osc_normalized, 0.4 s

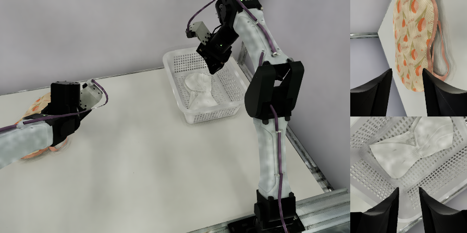R 488 -309 186, 35 29 -89, 77 -63 10, 32. L 451 216 143, 83 20 -52, -36 -51 -78, 46. Camera -122 -15 724, 62 -16 -77, -26 -97 0

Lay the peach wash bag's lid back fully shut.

done
